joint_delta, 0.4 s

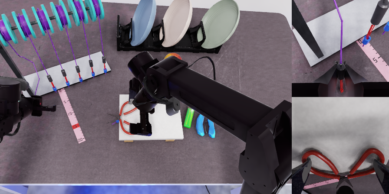R joints 34 110 86 -53 -15 126, 307 -33 85, 0 34 -94, -100 -2 0, 91. L joints -7 86 38 2 -2 -2, 371 262 55, 69 -6 -72, -10 -100 0, 10. Camera 8 -19 712, 50 -8 -86, -3 -100 8

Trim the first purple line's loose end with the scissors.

R500500500500500500501 L502505505500500500490
